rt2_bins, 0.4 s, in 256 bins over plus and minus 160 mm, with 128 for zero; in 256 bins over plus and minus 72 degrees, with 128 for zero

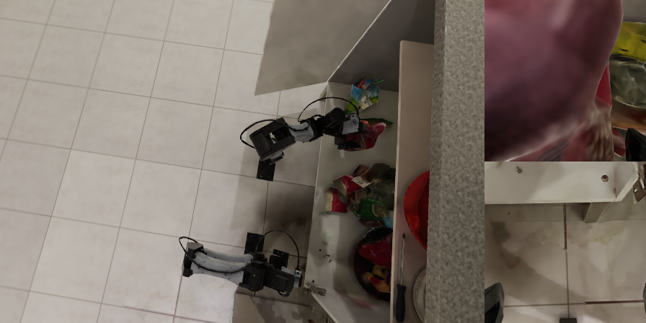R 132 -230 132, 56 0 -83, 0 -100 -1, 97. L 345 353 212, 96 -2 -26, 1 -100 9, 84. Camera -85 -6 1169, -3 18 -98, 99 17 0

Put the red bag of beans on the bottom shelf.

0 128 128 128 128 128 128 0 133 161 88 127 128 135 142
